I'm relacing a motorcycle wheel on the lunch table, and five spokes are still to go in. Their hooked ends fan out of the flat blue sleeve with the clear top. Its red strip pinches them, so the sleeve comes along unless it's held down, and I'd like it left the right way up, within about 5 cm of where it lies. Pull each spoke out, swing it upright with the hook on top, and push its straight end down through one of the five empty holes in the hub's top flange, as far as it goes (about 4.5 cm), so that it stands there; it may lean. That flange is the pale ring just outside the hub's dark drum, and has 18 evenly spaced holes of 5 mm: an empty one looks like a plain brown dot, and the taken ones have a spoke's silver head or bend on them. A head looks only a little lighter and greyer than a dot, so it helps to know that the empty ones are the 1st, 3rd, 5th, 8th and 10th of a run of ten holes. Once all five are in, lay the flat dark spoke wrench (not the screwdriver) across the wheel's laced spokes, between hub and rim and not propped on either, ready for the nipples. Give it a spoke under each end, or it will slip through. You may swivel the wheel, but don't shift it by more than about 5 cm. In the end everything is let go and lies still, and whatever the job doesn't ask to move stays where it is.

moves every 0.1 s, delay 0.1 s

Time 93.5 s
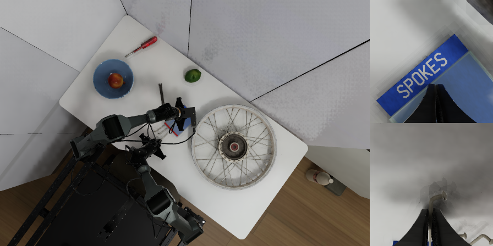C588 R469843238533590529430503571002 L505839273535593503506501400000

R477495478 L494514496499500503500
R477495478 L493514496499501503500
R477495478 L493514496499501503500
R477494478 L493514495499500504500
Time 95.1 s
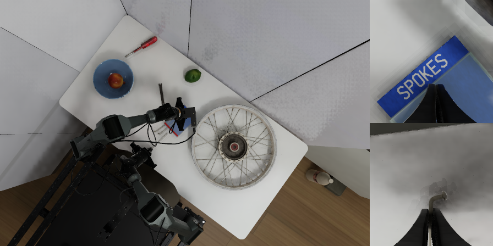C588 R459841229532590528430502571002 L505839273536593503506501400000

L493514496499501504500
R497486498 L499502498499501504500
R495472496 L506490500498501504500
R501454496502506507499 L507476500498500504500
R507442498504511513499 L507462501
R520443501506519521499 L505449501
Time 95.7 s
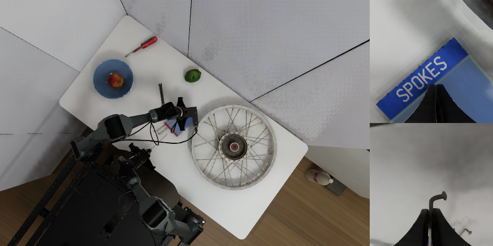C588 R458829227528592529434496575002 L505838272530596500506498400000

R533451504507524525499 L506439503502500497500
R538460505509528528499 L507439503502500493500
R535464507511529530499 L508443503502500490500
R532466507512530531499 L508448502502500488500
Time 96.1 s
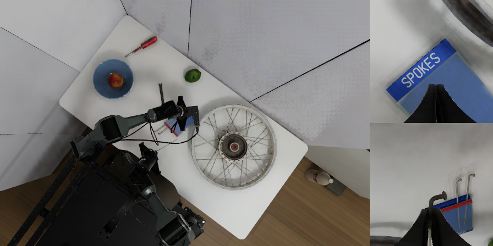C588 R470813227511594532463475589002 L506826273531595500506498400000

R531467508512530531499 L506450502502500487500
R530469509513530530499 L505452503502500486500
R531470510514530529499 L506452505503500485500
R531471511515531529499 L507453510505498484500
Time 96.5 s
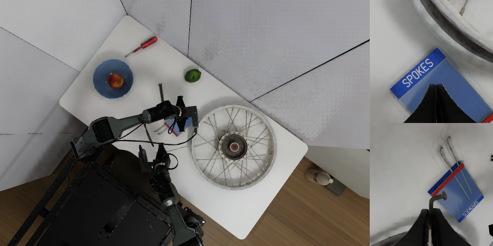C588 R481803228495590543505457590002 L507817271540592499504497400000

R532472513515532529499 L507454514506496484500
R533473515516532528499 L508461524510492484500
R535473517516532528499 L509466531512489484500
R538474518517532527499 L513472538516486481500
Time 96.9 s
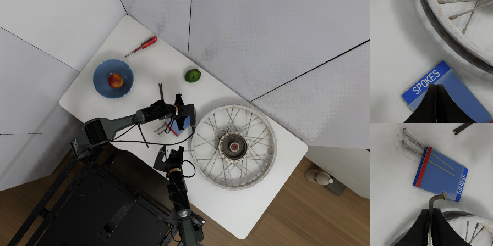C588 R492795231488580559549453573002 L508811275551586507510503401000

R541474520517533526499 L516474543518486479500
R545476521517534525499 L524472535517490475500
R549477521517534525499 L530470526516494472500
R554480521518534524499 L533471506510501470500
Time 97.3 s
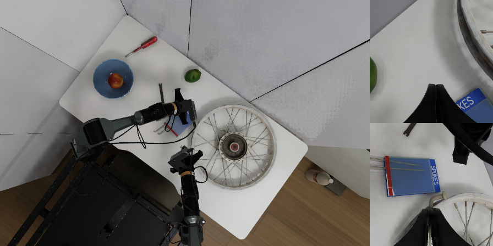C588 R505789235493566574583462541002 L514809286565571528524516404000

R559482521518535523499 L533474490505506471500
R565485520518536522499 L530476471499513473500
R569489519517536521499 L528477459495518476500
R568497516515534518499 L521479452491519480500
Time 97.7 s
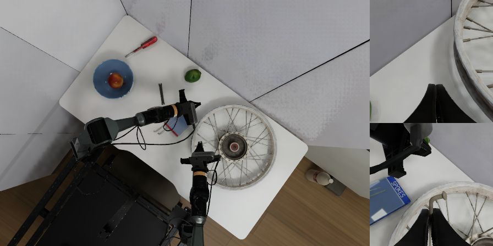C588 R524784241510552585598482500002 L522808281583552522519511402000

R565502513514531516499 L516481449489519483500
R554506509511524511499 L509484449488519486500
R545510506508518507499 L505485448487519488500
R532513503505511503499 L500487449487519491500
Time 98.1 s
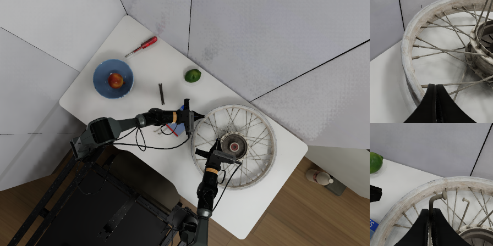C588 R541786244527546585595500469002 L525808265591542498500496400000

R524517500503506501499 L497488450486519493500
R515512500502502499499 L495488457488517495500
R509506501 L494488464490514496500
R506501503 L497486477494509496500
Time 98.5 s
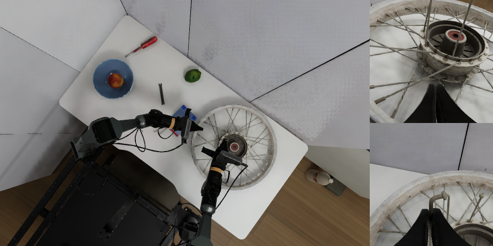C588 R546790243530545584594502465002 L523809251590537476482481403000

R505500503 L500485488497505496500
R505500503 L502484495499502497500
R504500502 L502484498500501497500
R502499501 L502484498500501497500
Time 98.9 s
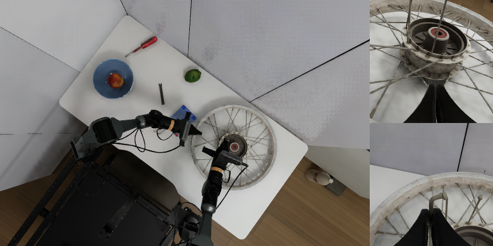C588 R547791244531544584594501465002 L522809248589536472479478405000

L502484499501501497500
L502485499501501497500
L503486499501500497500
L502489500
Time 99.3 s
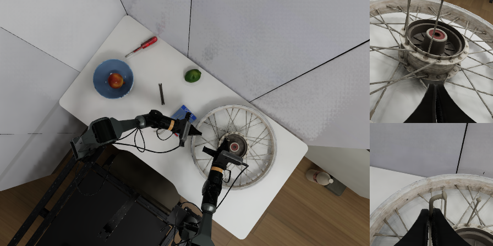C588 R547790244531544584594501465002 L522807248589536472478479405000

L502493500
L502496502
L502498502
L501499502
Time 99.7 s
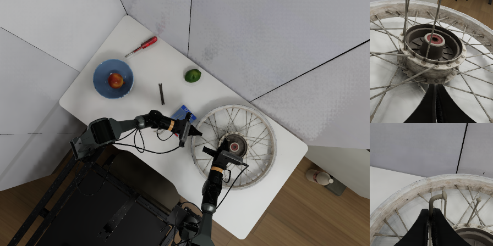C588 R547790244531544584594501465002 L522806247589535472478479405000

hold
hold
hold
hold
